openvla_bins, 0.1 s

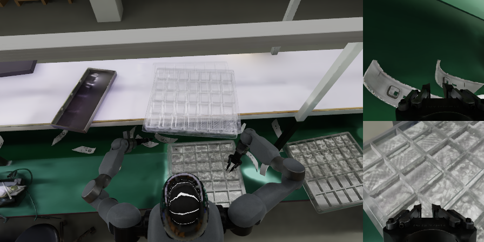R 315 337 1412, -33 82 47, -78 -52 36, 19. L -230 136 1584, 55 -8 83, 81 -18 -56, 24. Camera 1429, -2 -56 -83

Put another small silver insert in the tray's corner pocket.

131 134 133 127 127 125 49 128 128 128 128 128 128 59
